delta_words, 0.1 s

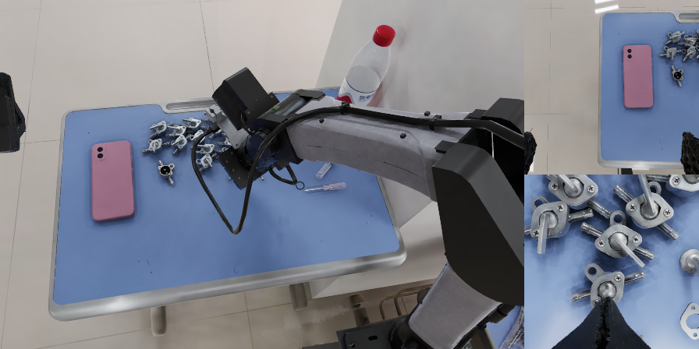R 16 599 315, -21 95 25, 76 0 65, 2. L -263 325 203, -10 88 47, 98 2 17, 94. Camera 634, 8 89 45, 100 -9 0

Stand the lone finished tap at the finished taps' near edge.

R right 2 down 4 near 2 tipaway 0 open 21
